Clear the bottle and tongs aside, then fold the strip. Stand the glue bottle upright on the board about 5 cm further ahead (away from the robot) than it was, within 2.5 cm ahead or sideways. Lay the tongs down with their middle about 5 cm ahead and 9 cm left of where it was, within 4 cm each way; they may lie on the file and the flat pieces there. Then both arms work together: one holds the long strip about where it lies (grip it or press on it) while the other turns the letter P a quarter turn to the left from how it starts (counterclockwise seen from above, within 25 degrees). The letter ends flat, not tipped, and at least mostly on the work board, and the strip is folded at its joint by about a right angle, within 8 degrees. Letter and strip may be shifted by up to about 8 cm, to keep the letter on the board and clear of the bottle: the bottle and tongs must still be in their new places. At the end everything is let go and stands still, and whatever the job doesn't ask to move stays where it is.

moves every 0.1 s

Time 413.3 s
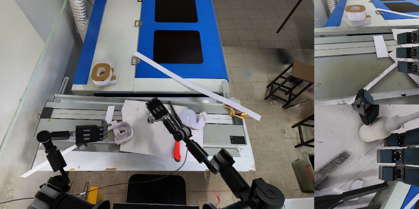C562 R488809389500600500492500400027e581767292 L391795348461575553575492566084e366779273

R500501499500500500521 L499504503492484495496e503504490
R500500497500500500521 L499505502491484494495e501504489
R499500495500500500526 L499505502491484494496
R500501495500500500519 L499504503491484495495
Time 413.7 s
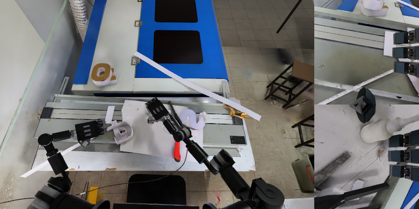C562 R488809388500600500492500400065e581767292 L391797349457585530554498584074e369781269

R500498497500500500512 L499504503491484495500
R500495499 L499504503491484495495e501503491
R500491500500500500513 L498504502492486496492e497502490
R500489500500500500513 L498504502494489497500
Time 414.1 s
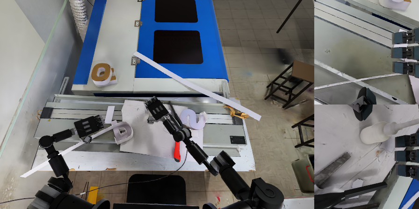C562 R488807388500600500492500400081e581768290 L390798350458590511536505593068e370783267

R500491500 L499503502495491497500
R500493499499500500511 L499502501496492497500
R500492499500500500513 L499501501497493498500e494500492
R499492500 L500502501497494498500e490499491
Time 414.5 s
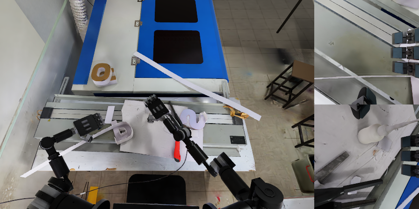C562 R488803388500600500492500400098e580769289 L390799350461592499524511597067e371783265

R499494500 L499502501497495499500
R500494499499500500514 L499502500497495499494
R500495499499500500513 L500501500497496499494
R499495499 L500501501498496498500e493499495
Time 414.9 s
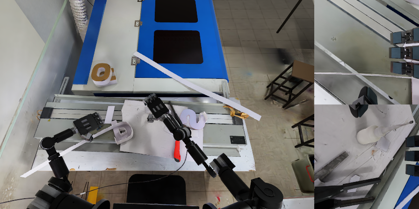C562 R488800388500600500492500400110e579769288 L390800350463593493518515597061e370783264

R500496500 L499501501498496499500e491498493
R500496500 L499502500498497499500
R500497500 L500501500499498499500
R500497500 L500500500499498499500
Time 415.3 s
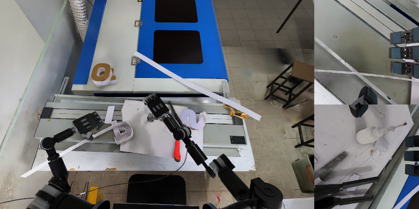C562 R488798388500600500492500400108e578769287 L390800351466593489513517598061e368783262

Le492498496
R500498499500500500507 L500501501499498500500e490498495
R499498499500500500507 L500501501498497499500
R499498500 L500501500498496499500
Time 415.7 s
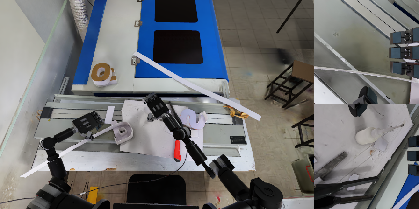C562 R488798388500600500492500400114e578769287 L390800351467593486510518598061e366782261

R500498500 L499501500498496499500
R500497500 L499501500498497499500e494498496
R500497500 L500501501498497499500e492498496
hold
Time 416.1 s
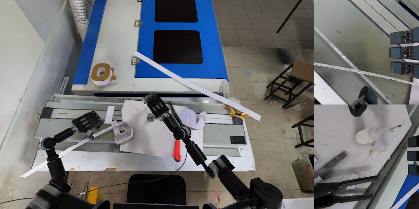C562 R488796388500600500492500400114e577769287 L389800351470593481505522598061e365782260

L499502501498496499494
L499502501496493498494
L499502501496493498500
L499502501496493498500e495499497
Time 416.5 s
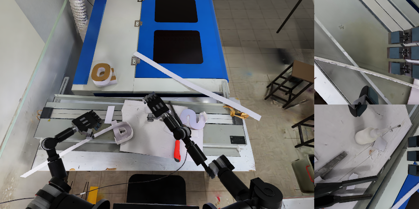C562 R488796388500600500492500400114e577769287 L389801351475593473497527596054e366782260

L499502501496492497500e494498496
L498502501498496499500
hold
hold
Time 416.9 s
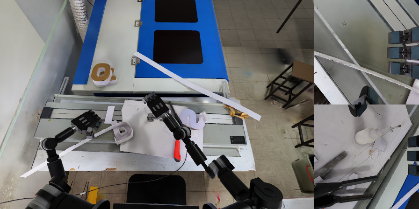C562 R488796388500600500492500400114e577768287 L389802352478593470493529595054e364782259

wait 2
R488497491500497500500e499499502
R458491468498489501500e490494503
R426483437495480500500e479487504
R407477409492474499500e469480504
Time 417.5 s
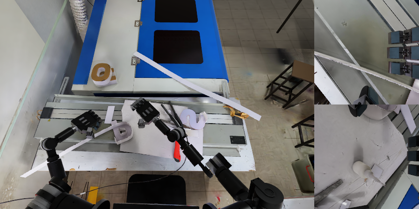C562 R466792369500600493512493401114e571765287 L389802352478593470493529595054e364782259

R411480393494472493500e465476503
R427486387494474489500e465473502
R449494396496479486500e467473500
R469500415498484486500e472475499
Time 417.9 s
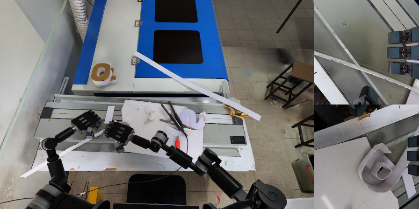C562 R437788325519597486543480412114e558755288 L389802352478593470493529595054e364782259

R484502439500489488500e479480498
R493501465501494492500e488488499
R498501488501498497500e495495500
hold
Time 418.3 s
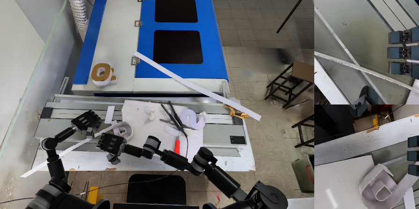C562 R434788311528595489548476416114e553750288 L389802352478593470493529595054e364782259

hold
hold
hold
R501503500 L503504502
R502507500 L507509503
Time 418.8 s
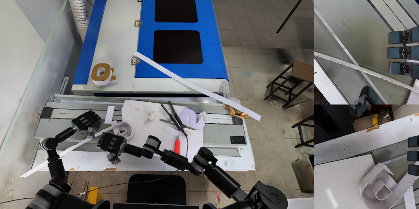C562 R434788312528595489548476416114e553750288 L389802352477593470493529595054e365782259

R501505500 L505507502
R501506500e498508489 L505508502
R502507500e499509487 L506510503
R502506498 L505507502e498499498
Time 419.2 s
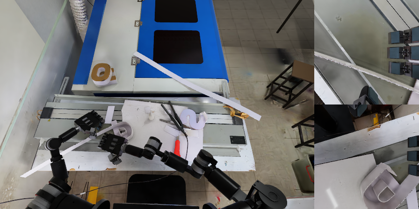C562 R435792312529595489548476415114e553753285 L392806353477593470493529595054e367783258

R501506499 L502508501e496499496
R502508500 L499512500
R502508500 L500513499500501500496
R502509500 L501512499500502500500
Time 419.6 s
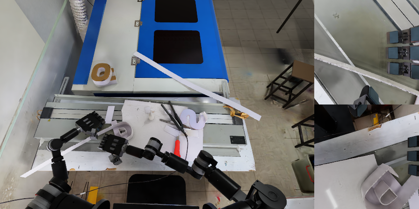C562 R435794312528595489548476415114e554755284 L392811353476592470493529595049e366783257

R502510500 L501510499498507501487
R502511500 L501508498496512502485
R501512499e500506492 L501505499496515503489
R501512499e500506492 L501504498495516504485
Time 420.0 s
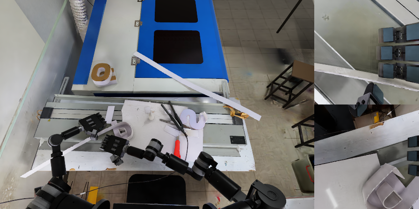C562 R437799312529595489547476415114e554756283 L392815353468590470509534593020e361780263

R501512498 L501501498495516505491
R501511499 L500500498496515506487
R501510500 L499499499498508503496
R501509499 L500499500499502501494
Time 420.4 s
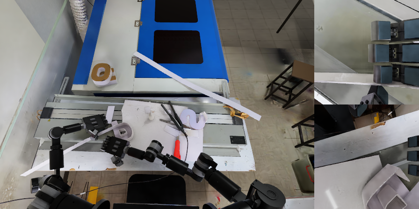C562 R437803312528595489548476415114e555758282 L393815352458586472522540589000e357775271

R507504499
R512501498
R514501499 L501500500
R515502499
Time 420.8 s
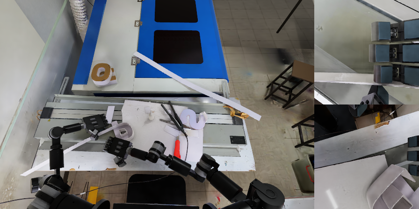C562 R441804311528595489548476416114e559762281 L393815352458586472522540589000e357775271

R515501500 L502500500
R513501500 L502500500
R513501500 L502500500
R514501501 L502500500
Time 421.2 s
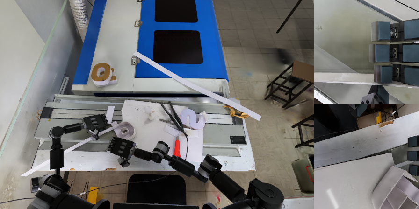C562 R447804310528595489548476416114e564766281 L393815352458586472522540589000e357775271

R515502502 L503500500
R515501501 L503500500
R515501502 L503500500
R514501503500499500500 L503500500
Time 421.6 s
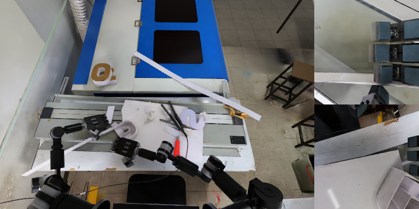C562 R452804311528595489548476415114e569768281 L394815352458586472522540589000e357775271

R514501503e514504508 L503500500
R515500503 L503500500
R510501502 L502500500
R509501503 L502500500
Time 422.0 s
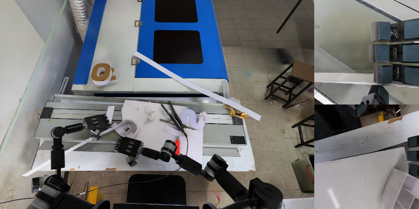C562 R457804312528595489548476416114e575770283 L395815352458586472522540589000e358776271

R512500504 L503500500
R514500505 L503500500
R514501505 L503500500
R513501505 L502500500
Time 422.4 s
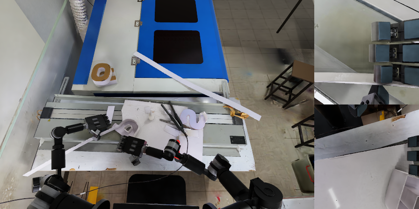C562 R463804313528595489548476416114e579772285 L396815352458586472522540589000e358776271

R513501506 L502500500
R513500507 L502500500
R512500507 L502500500
R511501507
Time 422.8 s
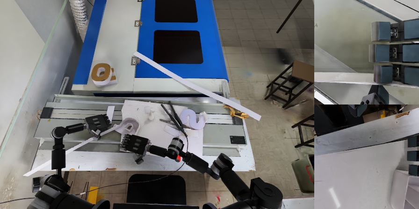C562 R468805315528595489548476416114e584772286 L397815352458586472522540589000e358776271

R511501508 L501500500
R512500509500499500500
R509500507
R509500508
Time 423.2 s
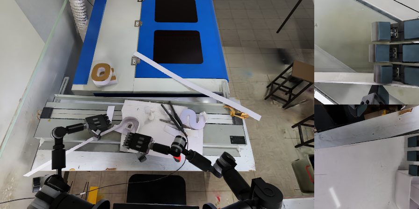C562 R472805318528595489549475416114e588772288 L397815352458586472522540589000e358776271

R510500509
R510500510
R510500511
R509500511
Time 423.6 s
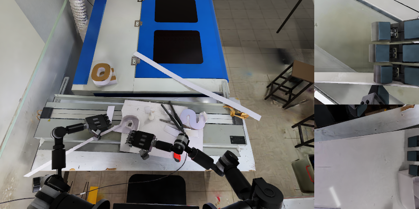C562 R476804322528595489549476416114e592771291 L397815352458586472522540589000e358776271

R509500511
R508500512
R508500513
R507500512
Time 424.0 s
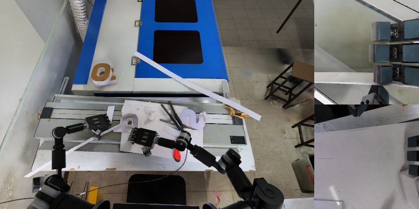C562 R480804327528595489549476416114e594770293 L397814352458586472522540589000e358776271

R506500512500499500500
R505500512
R505500511e500500500
R504500509e498501498
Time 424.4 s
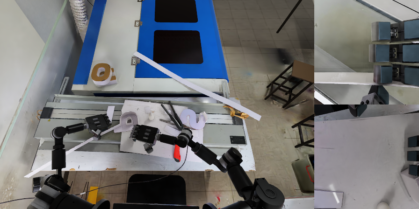C562 R482804333529595490550476417114e596769295 L397814352458586472522540589000e358776271

R502500507
R502500507
R502500507
R502499507
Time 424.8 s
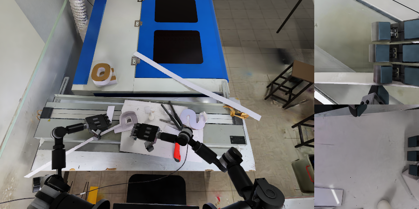C562 R483804335528595489550476417114e596768296 L397814352458586472522540589000e358776271

R502500506
R501500505
R501500504
R501500504e496501497
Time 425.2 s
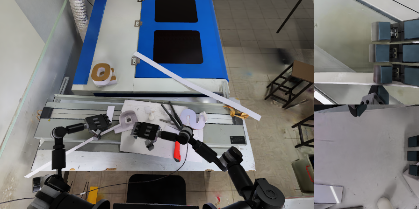C562 R483804337529595490550476417114e596768297 L397814352458586472522540589000e358776271

R500500504e495502497
R500500503
R500500503
R500500503
